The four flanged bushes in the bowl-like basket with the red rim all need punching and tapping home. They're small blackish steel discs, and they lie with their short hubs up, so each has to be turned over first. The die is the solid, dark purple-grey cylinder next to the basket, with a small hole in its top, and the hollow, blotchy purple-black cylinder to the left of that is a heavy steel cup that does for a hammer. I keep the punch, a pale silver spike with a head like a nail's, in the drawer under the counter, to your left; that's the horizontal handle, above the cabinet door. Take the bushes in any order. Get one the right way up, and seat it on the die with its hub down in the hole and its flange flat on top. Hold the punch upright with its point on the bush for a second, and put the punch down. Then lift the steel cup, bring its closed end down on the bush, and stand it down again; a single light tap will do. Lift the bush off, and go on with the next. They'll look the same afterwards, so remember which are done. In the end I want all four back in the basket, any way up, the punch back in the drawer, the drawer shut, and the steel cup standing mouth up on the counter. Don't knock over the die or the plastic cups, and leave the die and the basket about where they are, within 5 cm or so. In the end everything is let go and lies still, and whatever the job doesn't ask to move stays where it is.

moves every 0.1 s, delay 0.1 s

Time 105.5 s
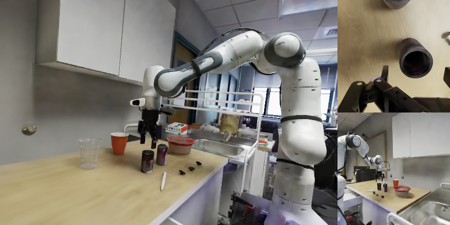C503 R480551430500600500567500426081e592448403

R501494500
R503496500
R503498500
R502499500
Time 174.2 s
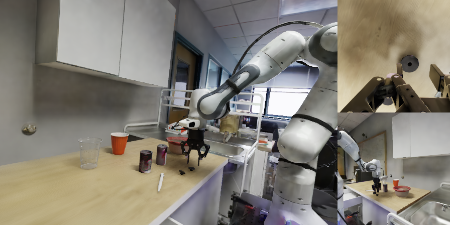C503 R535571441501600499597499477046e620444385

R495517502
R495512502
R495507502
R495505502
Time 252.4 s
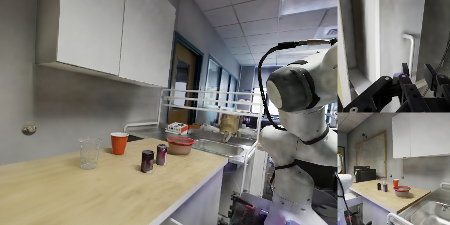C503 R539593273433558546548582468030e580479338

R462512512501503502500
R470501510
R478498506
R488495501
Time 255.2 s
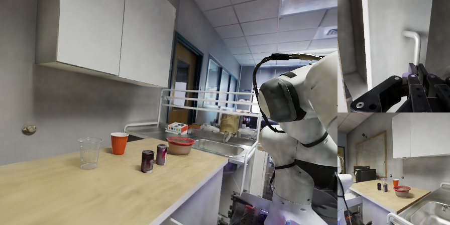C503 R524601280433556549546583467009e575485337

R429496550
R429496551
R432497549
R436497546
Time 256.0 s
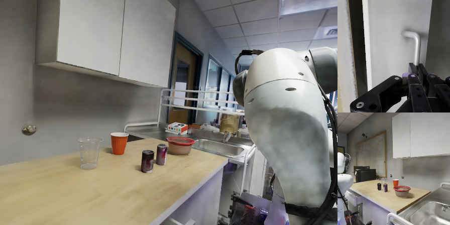C503 R488601305434556550545583467009e565480351

R466497525
R472498521
R475498519
R478498517
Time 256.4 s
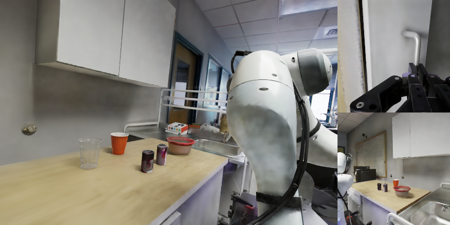C503 R478601312433556549545583467009e562480355

R479498517
R480498516
R480498516
R480498516
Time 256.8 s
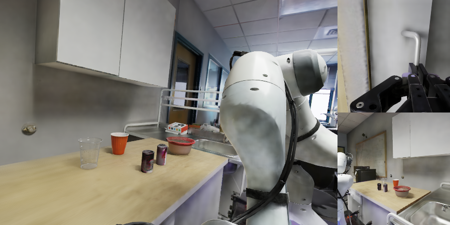C503 R474601314433556549545583467009e561480356

R480498516
R483498514
R486498512
R489498510
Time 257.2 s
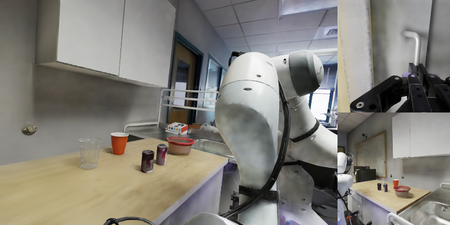C503 R471601316433556548546583467009e560480357

R491498508
R492498508
R492498508
R492498508
R493498507
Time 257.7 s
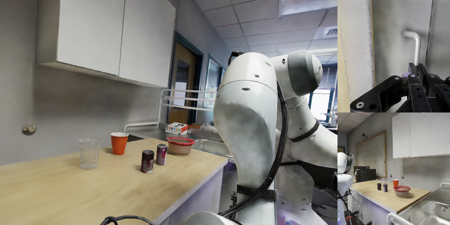C503 R471601317433556548546583467009e560480358

R493498507
R493498507
R497498503501500502523
R500498499501500502523
R500498499501500502523
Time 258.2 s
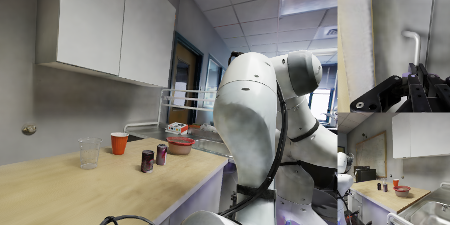C503 R471600317433556549545583467013e560480358

R502500496500500501514
R510496490500499500505
R517491485
R529482480
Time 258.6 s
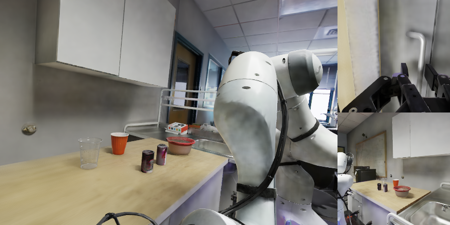C503 R470599317432555549544584468032e561479358

R538475478
R539465504496501495540
R535457531492502491540
R525453560488502488540
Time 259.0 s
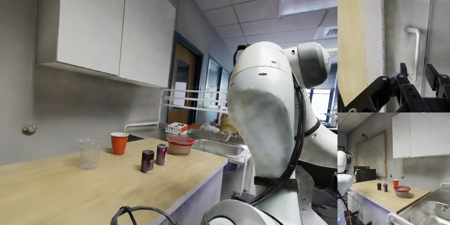C503 R478591313433557548546582466039e566473360

R519453577486502486538
R516455585485502485529
R518458587485502485520
R517462584485502485511
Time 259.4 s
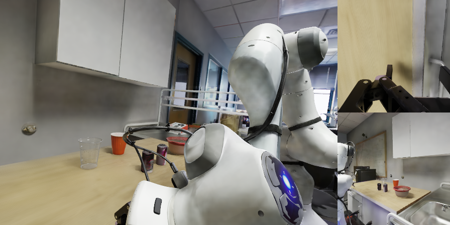C503 R479577335444572542554570453075e578457375

R517463580486501486500
R514464578486501486500
R512465576486501487500
R509467575486501487500
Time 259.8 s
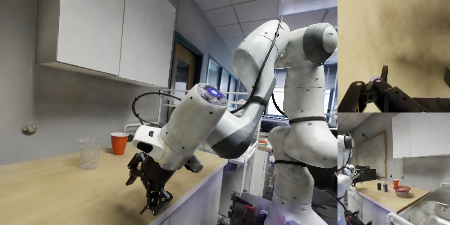C503 R481566362459585532562552442082e595447386

R507469575487501487500
R504471574487501487500
R502473574487502486500
R501476574488502485500
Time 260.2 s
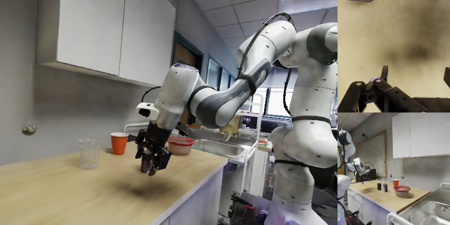C503 R483555388472594520566534433082e606444390

R497477574488502484500
R493481571488502484500
R490485569488502483500
R486498558490501485500
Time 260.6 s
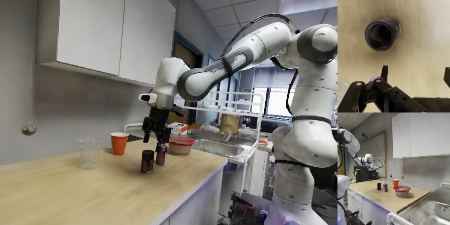C503 R486546414486599509566516427082e607444394

R483509548491501486500
R483520527494500490500
R484525511496499493500
R486521499497499495500
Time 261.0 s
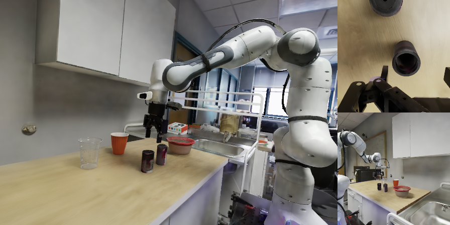C503 R485545430496600502566504425082e599446399

R489515495498499496500
R490508495498499497500
R491506495498499497500
R492506495498499497500
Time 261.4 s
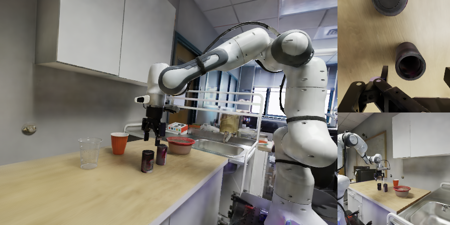C503 R484548431498600501566502425082e596447400

R492506495499499497500
R493507495
R494505496
R497503499
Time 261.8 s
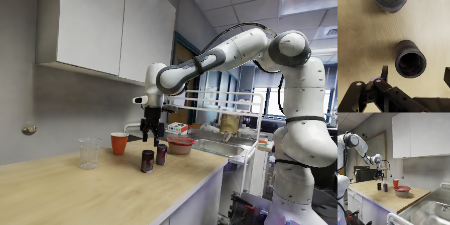C503 R482549429500600500567500425082e594447400

hold
R501499502
R502498501
R502498500
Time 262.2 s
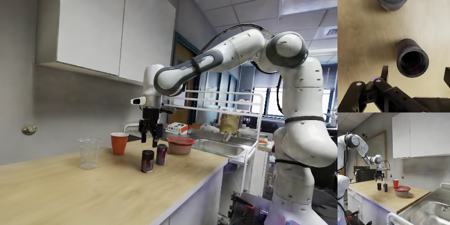C503 R481550430501600500567499426082e592448400

R502499499
R502499499
R502499499
R502499499
R502499500
R502499500
R502499500
R502499500
R502500500
R502500500
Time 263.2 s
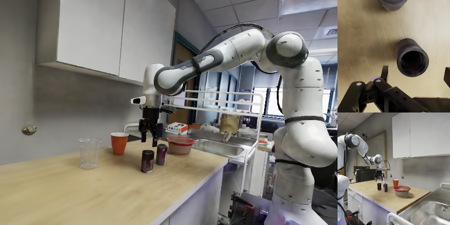C503 R481550429501600500567499425082e592448400

R502501500
R502501500
R502501500
hold
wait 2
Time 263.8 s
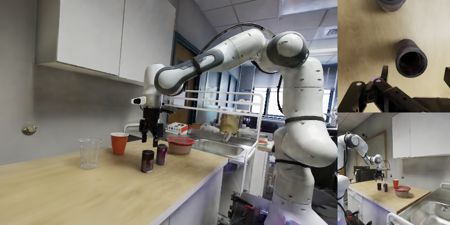C503 R482550429501600500566499425082e592448400

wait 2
R499511501
R498521501
R497533501
R495541502
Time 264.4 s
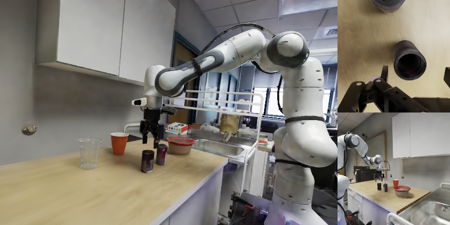C503 R483552429501600499566499425082e592448400

R494539502
R493533503
R493521503
R492512503
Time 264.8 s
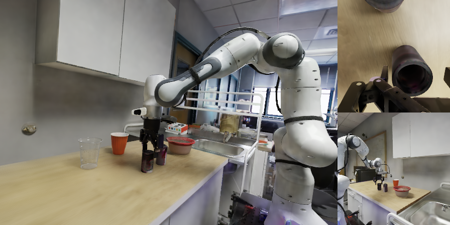C503 R484562429502600499566498425082e590449401

R492506503500500502460
R493504503500500502460
R493504502500500501460
R494504502500500501460
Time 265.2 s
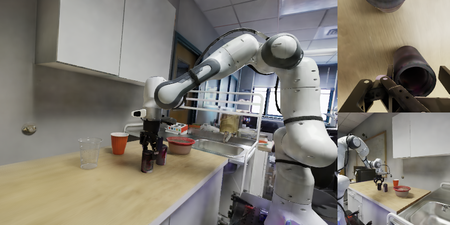C503 R483563429501600500566499425065e589449401

R495504501500500500460
R496504500500500500460
R496494500500500500460
R496485500500500500460
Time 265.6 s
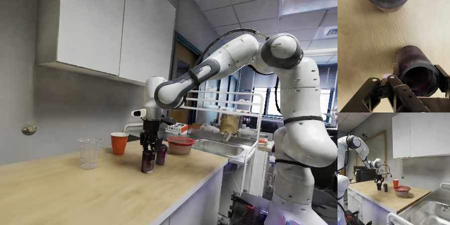C503 R483563430500600500566500425055e589449401

R498466503
R500447507
R506425518
R511407528
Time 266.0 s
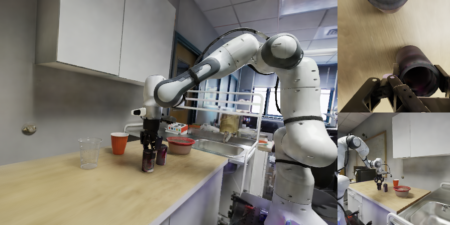C503 R483560430502600499566498425055e590449401

R520400539
R526401546
R531417550
R532433552
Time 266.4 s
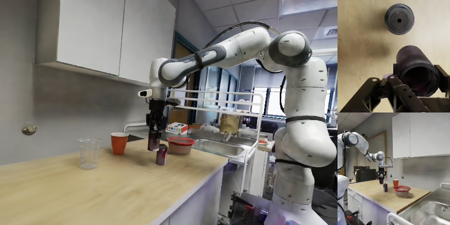C503 R488538441501600499565499424055e597446401

R526465541
R519491530
R510502515
R504505505501497501490
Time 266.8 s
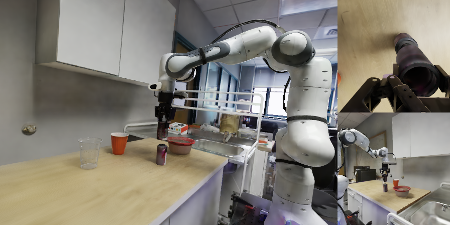C503 R496532454502600499564498423055e602445402

R499498502501497502490
R497490502502497503490
R496483502502497503490
R496480502502498503490
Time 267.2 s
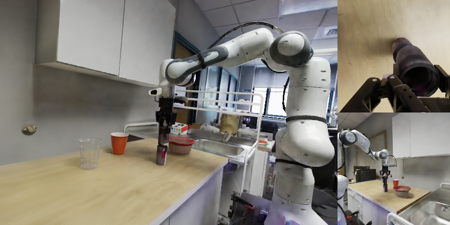C503 R497537454503600498565496424055e601446403

R496480502502498503490
R496480502502498503490
R497480502502498503490
R498483501501498502490
R500489501
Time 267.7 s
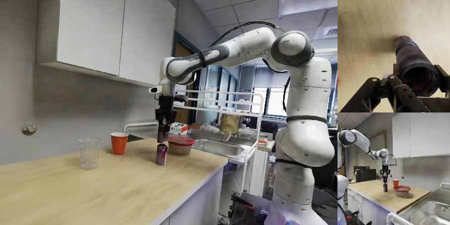C503 R496534455501600499566499425055e602445402

R502496500
R503501500
R503503500
R501503500
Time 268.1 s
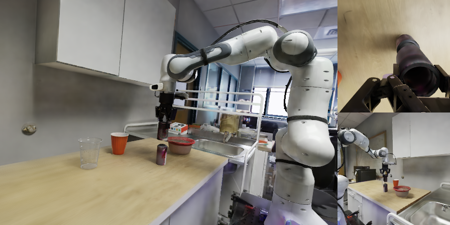C503 R496532455500600500566500425055e603445402

R500503501
R499502501
R499502501
R499502501
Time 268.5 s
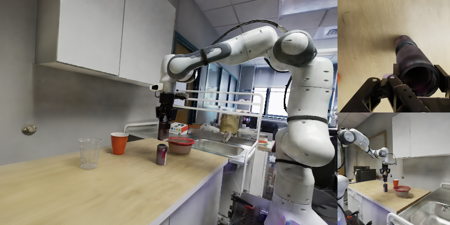C503 R497532455500600499566499425055e603445402

R499502501
R498501501
hold
R498506500
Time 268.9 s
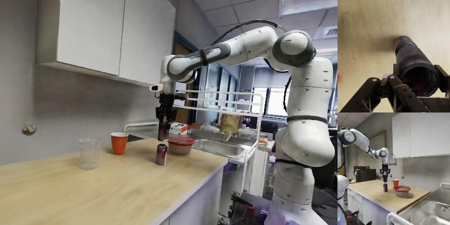C503 R497533455501600499566499425055e602445402

R498513500
R499520500
R499525501
R499528500
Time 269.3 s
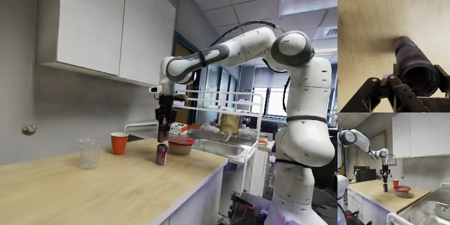C503 R497535455502600499566498425055e601445402

R500528500
R501524499
R502528498
R503515498
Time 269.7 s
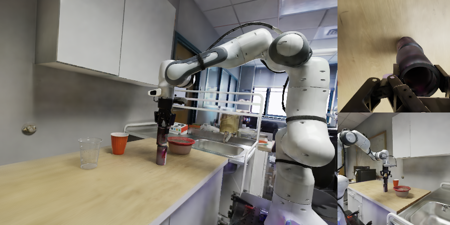C503 R496538455501600500566499425055e600446403

R504502497
R504489497
R504476497
R503466495
R502460494
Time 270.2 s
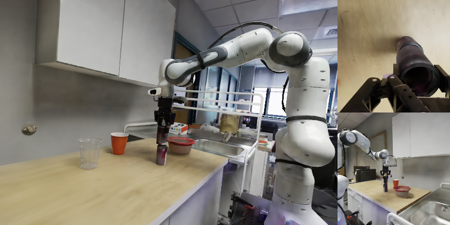C503 R495536455501600500567499425055e600446403

R492470475
R482482456
R474511442
R470534435
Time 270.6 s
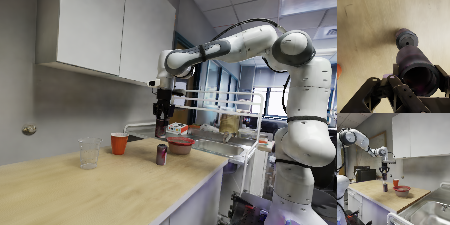C503 R492528449500600500568500426055e601446401

R473556443
R476572455500503501490
R486574473500503501490
R493569485500504501490
